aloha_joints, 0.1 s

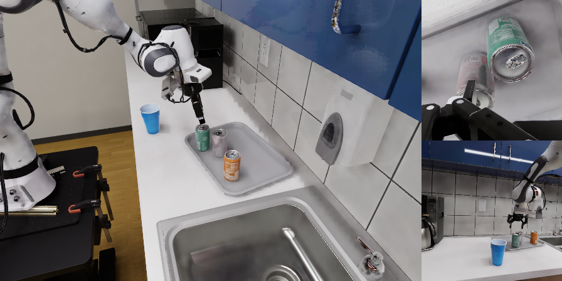R joints 4 15 1 -122 -6 151 18, 629 46 151, 24 -3 -97, 18 98 1, 87. Camera 392 -842 676, 24 79 -57, 95 -30 -1
[0.070, 0.260, 0.012, -2.136, -0.108, 2.635, 0.314, 1.00]

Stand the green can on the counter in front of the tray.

[0.079, 0.272, 0.001, -2.117, -0.130, 2.635, 0.339, 1.00]
